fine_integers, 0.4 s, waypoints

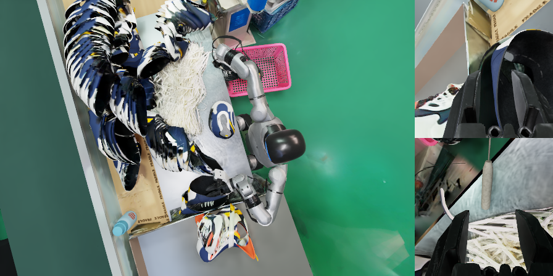R 92 -460 70, 6 -7 -100, 75 66 0, 43. L 323 143 161, 95 12 -29, -12 -70 -70, 29. Camera 263 -59 1322, -1 -4 -100, -96 28 0
9219,-46039,6982,12548,27852,-620,4312,32268,14332,16133,-20291,7387,-14301,2867

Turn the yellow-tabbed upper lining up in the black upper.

9221,-46029,6993,12547,27845,-615,4426,32200,14671,14375,-19656,7210,-14207,2824
